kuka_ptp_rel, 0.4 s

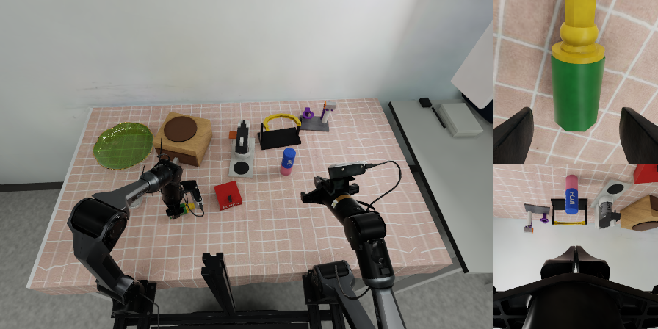R joints 6 36 -49 2 52 -1, 205 -260 307, 81 12 -57, -14 99 0, 0. L joints -26 101 -61 6 60 42, 266 190 56, -6 16 -98, -95 -32 0, 65. Camera -158 -44 950, 55 -3 -83, -6 -100 0

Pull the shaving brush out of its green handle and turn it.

R: PTP_REL {A1 -0.02, A2 0.03, A3 -0.03, A4 -0.01, A5 0.01, A6 -0.29}
L: PTP_REL {A1 0.34, A2 2.91, A3 2.11, A4 0.15, A5 -4.50, A6 0.36}
L: GRIP(65.0)
